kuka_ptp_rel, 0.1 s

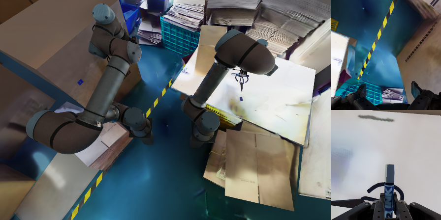R joints 45 -63 102 -129 -90 51, 514 -560 38, -1 0 -100, 99 -11 -1, 18. L joints 71 -125 113 -103 -82 -16, 379 282 416, 46 -1 -89, 0 100 -2, 87. Camera -314 -13 1019, 42 6 -90, 8 -100 -4

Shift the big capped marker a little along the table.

R: PTP_REL {A1 0.83, A2 2.09, A3 -2.74, A4 0.64, A5 0.00, A6 0.83}
R: GRIP(0.0)
L: GRIP(87.4)
